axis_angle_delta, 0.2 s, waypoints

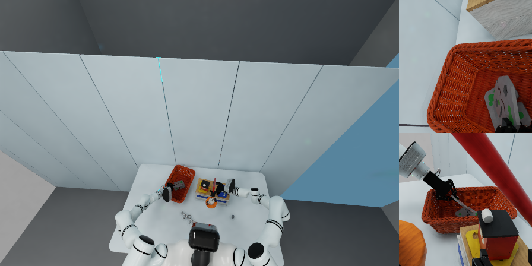R 446 -84 197, 34 76 -56, 91 -41 0, 61. L 491 240 79, 65 -39 -65, -73 -12 -67, 5. Camera -67 14 1340, 68 2 -73, 5 -100 2

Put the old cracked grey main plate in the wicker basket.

right position: 0.0 0.0 0.0; gripper: 6.2
left position: 0.0 -1.0 -0.6; rotation: -0.97 0.22 -0.06 1.1; gripper: 2.6
